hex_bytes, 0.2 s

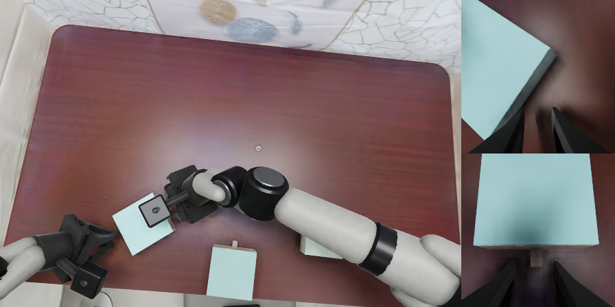R -97 566 -16, -55 77 -32, -50 1 87, 31. L -223 558 -82, 53 85 4, -38 27 -88, 23. Camera 590, 4 98 18, 100 -4 0

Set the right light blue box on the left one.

8027FD805800800800A4C7FF801804800800800BBB
